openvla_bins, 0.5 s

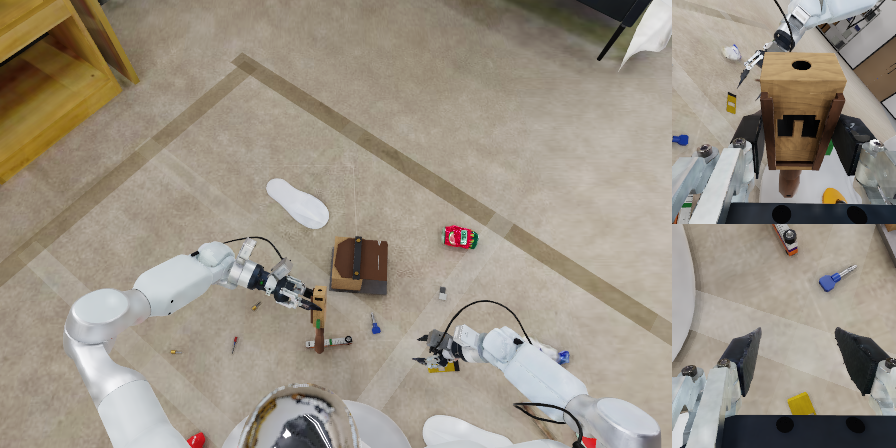R 240 371 1341, -60 22 77, 32 -81 48, 57. L -42 209 1186, 92 39 5, -12 39 -91, 44. Camera 1531, 2 -43 -90

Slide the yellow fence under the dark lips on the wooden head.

175 149 154 131 147 86 155 128 128 128 128 128 128 0
